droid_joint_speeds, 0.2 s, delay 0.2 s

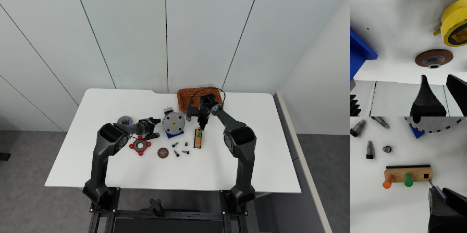R joints 20 118 -92 -3 64 -62, 393 -169 124, 0 0 -100, 99 -14 0, 14. L joints -33 124 -66 78 33 60, 439 159 46, 64 19 -75, -28 96 0, 36. Camera -117 -13 1014, 52 -1 -85, 2 -100 2

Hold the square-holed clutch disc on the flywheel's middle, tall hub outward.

[0.00, 0.00, 0.00, 0.00, 0.00, 0.00, 1.00, 0.01, 0.02, 0.00, 0.01, -0.03, 0.03, 0.64]
